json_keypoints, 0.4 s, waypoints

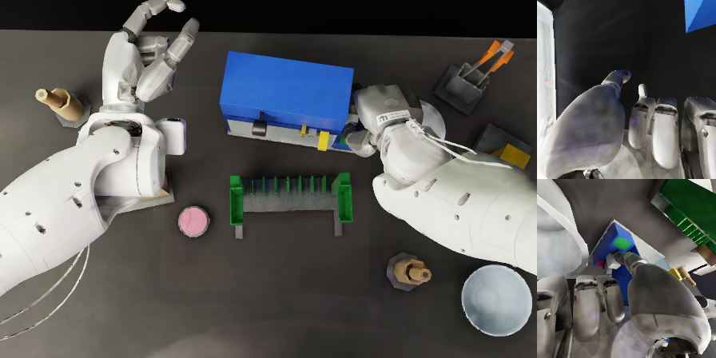R 543 -111 48, 14 19 -97, -96 28 -8, 13, tips -48 -77 196, -46 -95 195, -29 -70 100, -9 -76 95, 8 -85 85. L 618 136 240, 62 -78 11, 75 53 -39, 29, tips -46 78 194, -44 115 194, -23 78 97, -4 79 91, 17 85 83. Camera 302 11 866, 16 1 -99, 4 -100 -1
{"right": {"points": [526.6, -134.1, 164.6, 558.6, -116.1, 49.2, 527.5, -106.9, 46.6], "thumb": [-47.5, -77.0, 195.6], "index": [-46.0, -95.3, 195.3], "middle": [-29.2, -70.4, 100.1], "ring": [-9.1, -75.5, 95.1], "little": [8.5, -84.8, 84.6]}, "left": {"points": [543.8, 229.5, 226.3, 636.0, 149.0, 230.4, 599.3, 122.8, 249.6], "thumb": [-45.6, 78.4, 193.7], "index": [-44.3, 114.9, 194.1], "middle": [-23.5, 77.7, 97.2], "ring": [-3.6, 78.7, 90.6], "little": [16.5, 85.4, 83.3]}}

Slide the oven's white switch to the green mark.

{"right": {"points": [521.5, -133.8, 165.7, 548.0, -114.1, 49.9, 528.9, -108.4, 48.2], "thumb": [-47.5, -77.1, 195.5], "index": [-45.9, -95.0, 195.1]}, "left": {"points": [543.8, 229.5, 226.3, 636.7, 149.5, 230.1, 598.6, 122.4, 249.9], "thumb": [-45.6, 78.5, 193.7]}}
